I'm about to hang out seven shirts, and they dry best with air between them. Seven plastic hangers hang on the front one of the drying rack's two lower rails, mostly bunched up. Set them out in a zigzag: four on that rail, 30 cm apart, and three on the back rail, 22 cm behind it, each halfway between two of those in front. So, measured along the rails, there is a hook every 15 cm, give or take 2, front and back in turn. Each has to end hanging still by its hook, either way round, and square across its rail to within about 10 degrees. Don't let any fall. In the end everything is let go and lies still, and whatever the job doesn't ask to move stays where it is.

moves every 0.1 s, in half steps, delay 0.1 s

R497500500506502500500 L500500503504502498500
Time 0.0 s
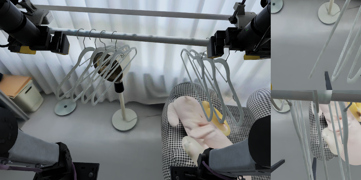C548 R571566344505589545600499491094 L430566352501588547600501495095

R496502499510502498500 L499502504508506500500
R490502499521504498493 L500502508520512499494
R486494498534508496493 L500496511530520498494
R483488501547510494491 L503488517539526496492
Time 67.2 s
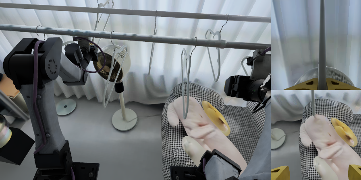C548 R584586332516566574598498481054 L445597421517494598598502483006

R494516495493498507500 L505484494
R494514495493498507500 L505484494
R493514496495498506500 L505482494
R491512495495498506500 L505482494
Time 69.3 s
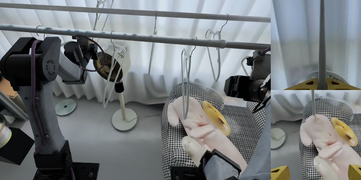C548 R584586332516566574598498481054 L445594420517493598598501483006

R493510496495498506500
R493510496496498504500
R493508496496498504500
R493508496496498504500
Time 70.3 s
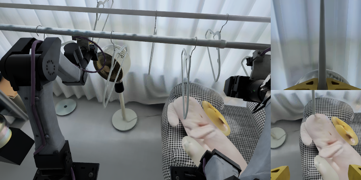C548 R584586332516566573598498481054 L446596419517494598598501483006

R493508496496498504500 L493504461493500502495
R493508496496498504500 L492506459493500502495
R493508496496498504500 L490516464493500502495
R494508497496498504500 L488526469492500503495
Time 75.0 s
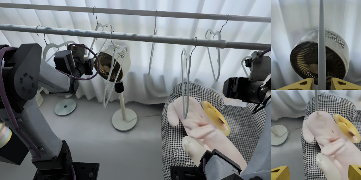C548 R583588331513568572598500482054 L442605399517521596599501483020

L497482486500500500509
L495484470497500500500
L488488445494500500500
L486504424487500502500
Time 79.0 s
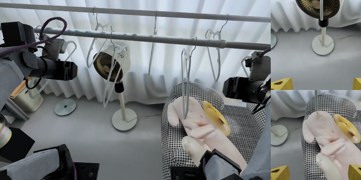C548 R583588331513568572598500482054 L434588357512569572599501483054

hold
hold
hold
hold
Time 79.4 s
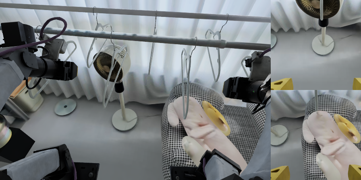C548 R583588331513568572598500482054 L434588357512569572599501483054

hold
hold
hold
hold
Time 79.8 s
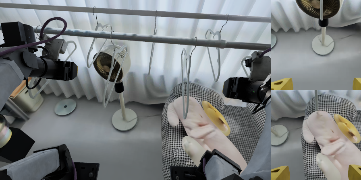C548 R583588331513568572598500482054 L434588357512569572599501483054

done
